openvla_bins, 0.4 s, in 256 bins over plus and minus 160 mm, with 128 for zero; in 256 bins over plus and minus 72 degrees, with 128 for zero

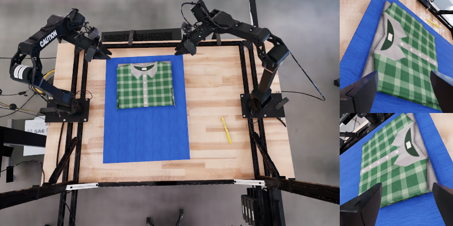R 35 -286 922, -77 45 46, 6 -66 75, 52. L -283 -265 924, 81 36 46, 15 63 -76, 52. Camera 1014, -1 -24 -97

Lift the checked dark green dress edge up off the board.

143 123 115 127 128 128 192 119 125 115 128 128 128 192
